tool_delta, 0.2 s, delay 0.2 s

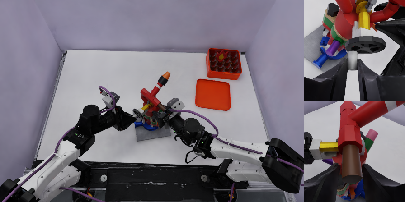R 31 761 409, -65 4 76, 76 -3 65, 34. L -79 781 382, 78 27 56, 61 -49 -62, 14. Camera 965, 0 86 51, 100 0 0

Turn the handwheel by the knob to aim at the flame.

R509498488500502503501 L497504500496496500486
